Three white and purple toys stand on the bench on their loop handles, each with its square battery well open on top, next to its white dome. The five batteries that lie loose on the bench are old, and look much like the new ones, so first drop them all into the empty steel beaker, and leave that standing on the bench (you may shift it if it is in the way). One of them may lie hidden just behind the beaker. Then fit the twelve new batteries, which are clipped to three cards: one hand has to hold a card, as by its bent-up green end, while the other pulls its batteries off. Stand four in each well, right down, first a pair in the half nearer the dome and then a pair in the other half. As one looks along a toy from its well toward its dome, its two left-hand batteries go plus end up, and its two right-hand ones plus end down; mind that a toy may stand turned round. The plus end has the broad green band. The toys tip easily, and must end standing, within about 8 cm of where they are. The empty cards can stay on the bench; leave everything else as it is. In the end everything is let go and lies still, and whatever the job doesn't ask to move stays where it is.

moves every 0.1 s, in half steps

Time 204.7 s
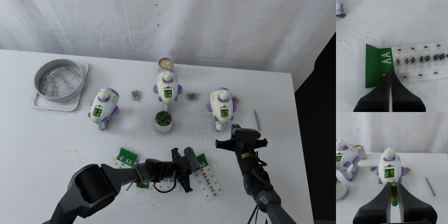C562 R562702342494541591600502505012 L531747315567571521531500405000

R495486504506496497490 L495508501
R495488504506498497490 L495508501
R495488504506498497490 L495510501
R496492502 L495510501
R496496502 L495508501
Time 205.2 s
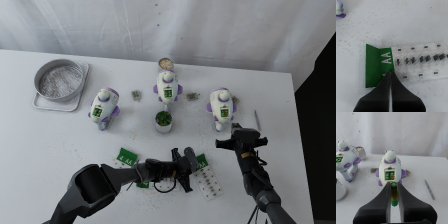C562 R562701342494539592600500507012 L531747315567571521531500405000

L495508501
L495508501
L495508501
L495508501
L495508501
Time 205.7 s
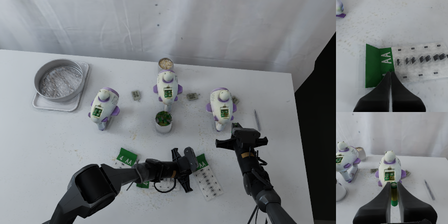C562 R562701342494539592600500506012 L531747315567571521531500405000

R497490530511500501490 L499490502500498504532
R495482562522498501490 L501470503500498504532
R493476581533498503490 L499454506501498503522
R490476586539496504490 L495436518504494500505
R491494564529496502490 L474408501507494495500
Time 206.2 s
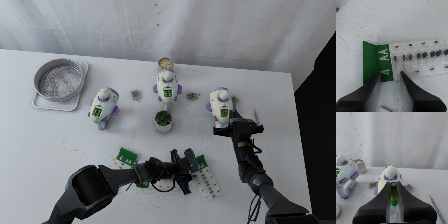C562 R561699356493523597600500507012 L529746312562576518530499404032

R494514543517498503490 L451378488508494491500
R495520520506498501490 L452394484507496488500
R495518509 L460422489504496489500
R498508503 L483462502506498490500
L502482513505498487500
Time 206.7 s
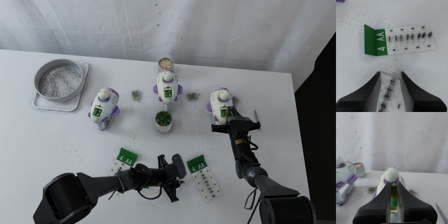C562 R561703360493518598600500508012 L517741306559578519530500405032

L518470522506498485500
L523458525506498485500
L524450523504498484500
L524448523507498483500
L524448523507498483500
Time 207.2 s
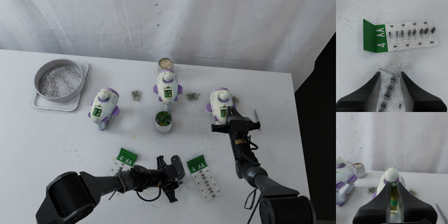C562 R560703360492518598600500508012 L516743306559578519530500405032

L524448523506498485500
L521452519505498487500
L519460515504498489500
L513474510502500492500
L507488504
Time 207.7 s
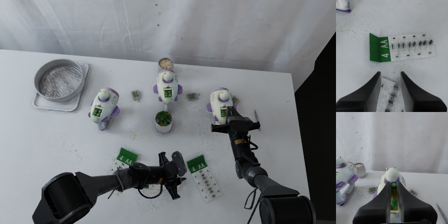C562 R560703360492518598600500508012 L519738308564574521531500405032

L502496504
hold
hold
hold
hold
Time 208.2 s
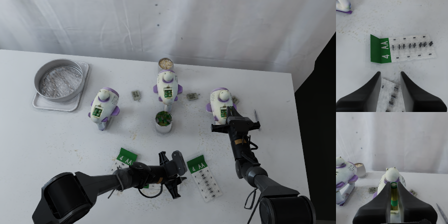C562 R560703360492518598600500508012 L519737308564574521531500405032

R500508500
R501514498
R501522498
R500528496
R500532493
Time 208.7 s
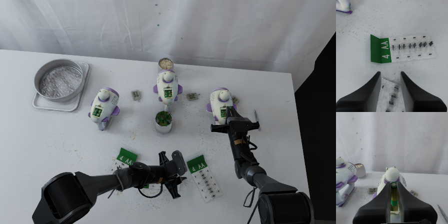C562 R560704360492516598600501508012 L519737308564574521531500405032

R500536491
R501546494498500499490
R501554498
R501542498
R501526494
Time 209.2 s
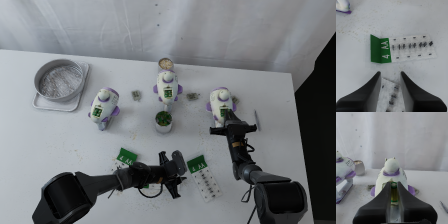C562 R560710361491516598600501509012 L519737308564574521531500405032

R501516494
R501512494
R501512494
R501514494
R503512495
R503510495
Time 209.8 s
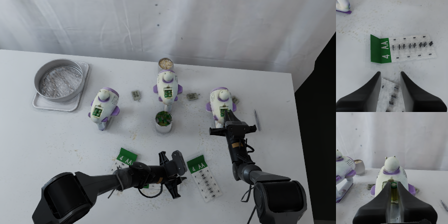C562 R560711360491516598600501509012 L519737308564574521531500405032

R502508497
R502506497
R501506498
R501504498
hold
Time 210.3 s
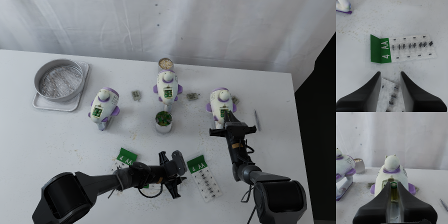C562 R560712360491517598600500509012 L519737308564574521531500405032

hold
hold
R502500501498500499514
R500502500498500499510
R500500500498500499507
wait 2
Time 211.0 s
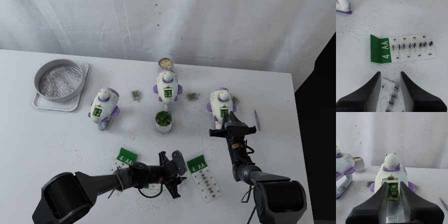C562 R560713360492518598600500509022 L519737308564574521531500405032

R502496501
R501478487
R502462471
R503448454
R504442445
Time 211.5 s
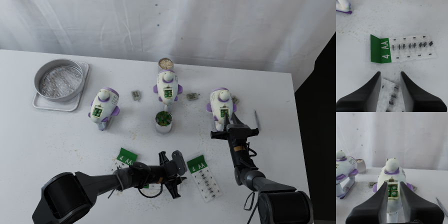C562 R560706355492518598600500509022 L519737308564574521531500405032

R503450446
R503458451
R501476470
R501488487
R500496496
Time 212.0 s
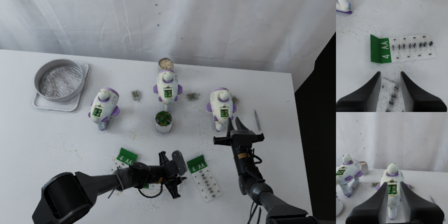C562 R561700348492517598600500508022 L519737308564574521531500405032

hold
hold
hold
hold
hold
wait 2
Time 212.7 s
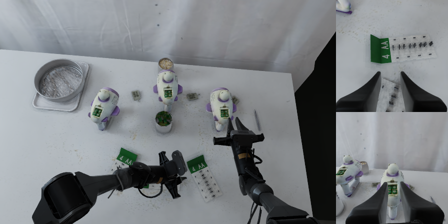C562 R560700347491517598600500509022 L519737308564574521531500405032

hold
hold
hold
hold
hold
